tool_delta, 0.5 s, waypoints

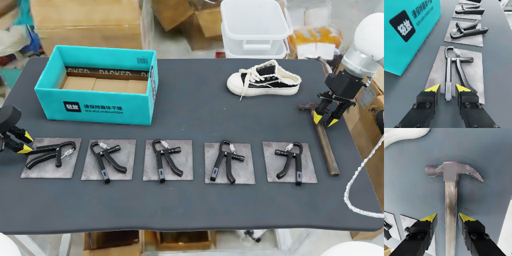R 454 808 700, -28 93 -25, 96 29 1, 43. L -480 806 583, 43 90 10, 22 0 -97, 32. Camera 849, 2 77 63, 100 -2 0

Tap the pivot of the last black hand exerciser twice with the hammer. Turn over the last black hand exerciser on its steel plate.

R501503507500500500499 L496500508500500500501
